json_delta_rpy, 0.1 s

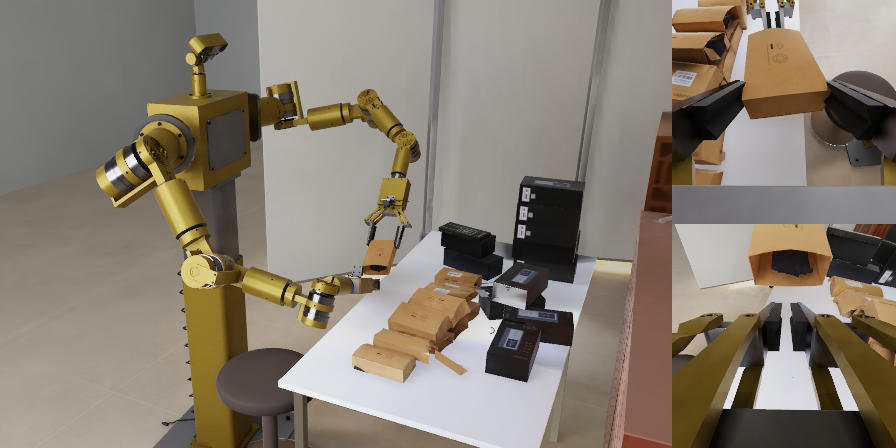R 546 -118 79, 4 92 -38, 99 2 14, 9. L 535 21 144, 0 -69 -73, -99 10 -10, 76. Camera 1022 -1741 879, -32 88 -34, 94 34 0

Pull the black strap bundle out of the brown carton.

{"right": {"position": {"x": -0.1, "y": 0.1, "z": 0.5}, "grip": 0.09}, "left": {"position": {"x": -0.5, "y": -5.3, "z": 7.7}, "rotation": {"roll": 3.1, "pitch": -0.3, "yaw": 0.6}, "grip": 0.76}}
